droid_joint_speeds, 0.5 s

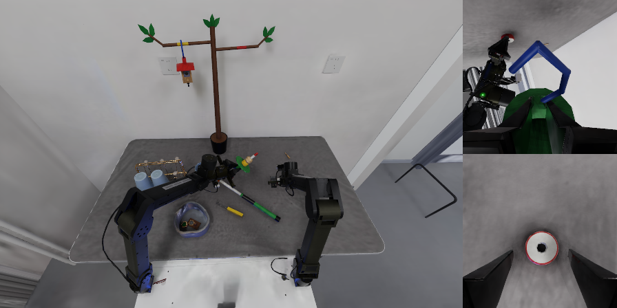R joints -3 106 59 -6 -3 -3, 444 -326 28, 55 1 -83, 2 -100 0, 68. L joints -36 108 76 11 21 -156, 414 -82 205, 47 -81 -36, 88 41 24, 16. Camera -125 -22 880, 68 -3 -73, -4 -100 1

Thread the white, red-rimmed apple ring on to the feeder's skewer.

[0.00, 0.09, 0.02, 0.07, 0.00, 0.02, 0.70, 0.00, 0.00, 0.00, 0.00, 0.00, 0.00, 1.00]
